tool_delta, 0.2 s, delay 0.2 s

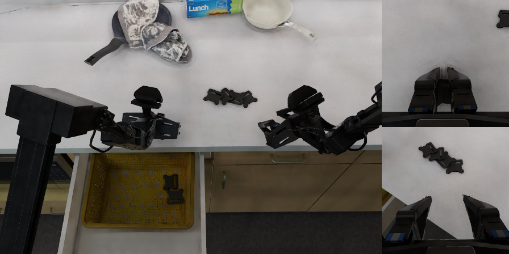R 195 778 472, -42 62 66, 84 -1 55, 58. L -109 830 511, 13 68 72, 98 3 -21, 12. Camera 845, -2 87 50, 100 2 0

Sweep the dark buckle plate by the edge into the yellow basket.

R500500500500500500501 L476505480500500499499
